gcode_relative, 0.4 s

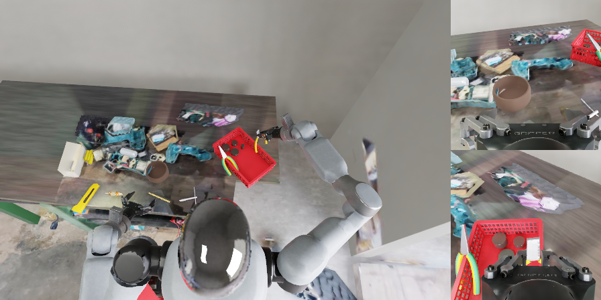R 664 -171 188, 43 53 -73, 70 -71 -11, 21. L 306 343 170, 80 -19 -56, -25 -97 -2, 102. Camera -96 -12 1297, 51 1 -86, 6 -100 3

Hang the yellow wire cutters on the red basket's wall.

T1 G91 G1 X7.0 Y-3.6 Z1.7 A1.5 B1.5 C-3.6 S0.0
